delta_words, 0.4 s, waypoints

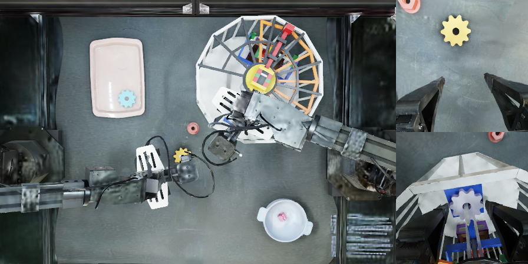R 110 768 23, -1 100 -4, -82 1 58, 52. L -100 830 -125, 11 99 3, 24 0 -97, 60. Camera 897, 1 100 -3, 100 -1 0

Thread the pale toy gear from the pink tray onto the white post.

R right 0 close 11 L left 63 up 10 away 14 tipleft 1 open 1
